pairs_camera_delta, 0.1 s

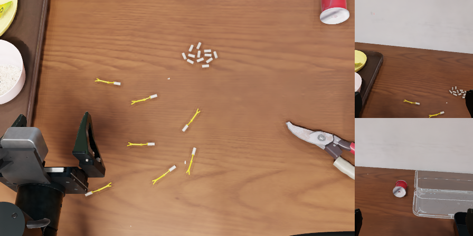R 311 15 686, -3 -90 43, 99 -8 -11, 91. L -165 7 740, 8 -90 43, 97 -3 -23, 91. Camera 868, -10 -36 -93

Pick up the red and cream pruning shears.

R: position x=-4 y=+0 z=+4 rotation rx=-2.6 ry=+0.4 rz=-2.5 grip=-7 | L: position x=+5 y=-1 z=+1 rotation rx=-2.7 ry=-1.4 rz=+0.7 grip=-9
